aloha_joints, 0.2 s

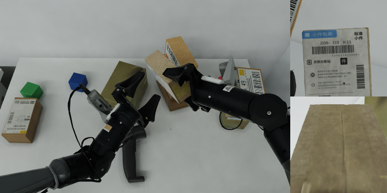R joints 14 71 -64 52 38 17, 323 -97 320, 61 67 -43, -12 -45 -88, 74. L joints -53 92 -46 -19 -57 -103, 329 -33 290, 79 -58 21, 10 46 88, 93. Camera -19 -9 779, 55 -3 -83, -1 -100 3
[-0.926, 1.608, -0.801, -0.336, -1.000, -1.805, 0.99, 0.244, 1.247, -1.112, 0.915, 0.666, 0.299, 0.79]

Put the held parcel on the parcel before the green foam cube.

[-0.886, 1.674, -0.881, -0.272, -0.984, -1.854, 1.00, 0.244, 1.247, -1.112, 0.915, 0.666, 0.299, 0.34]
